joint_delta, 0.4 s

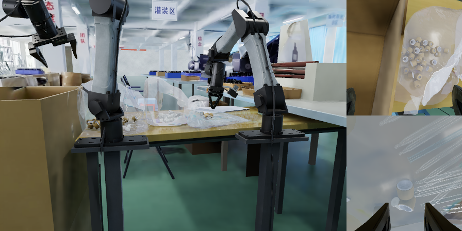R joints 7 117 88 -63 -8 113, 367 -176 55, -5 14 -99, -96 25 9, 36. L joints 63 82 88 -88 35 46, 201 430 256, 56 -17 -81, 16 -94 30, 97. Camera -692 178 220, 97 -15 -19, -15 -99 0

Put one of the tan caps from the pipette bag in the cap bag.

R507509487529502503499 L500500500500500500501
